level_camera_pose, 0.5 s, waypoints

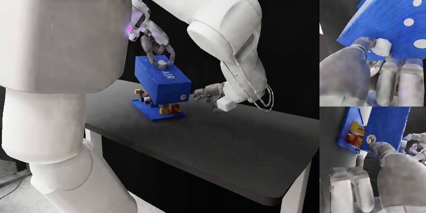R 128 256 924, -89 35 30, -44 -50 -74, 25, tips -41 -82 195, -38 -113 194, -19 -80 97, 0 -82 92, 20 -87 81. L 6 150 1016, 4 100 -6, 92 -1 39, 30, tips -43 81 196, -42 120 197, -17 78 100, 1 80 93, 21 82 84. Camera 347, 0 30 95, 100 0 0
R532564481411535530456450426025t500500500i500500500m500500500r500500500l500500500 L502538504504600494592499539030t500500500i500500500m500500500r500500500l500500500

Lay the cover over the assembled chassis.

R532564481411535530456450426026t500499500 L501540504504600494592499539000
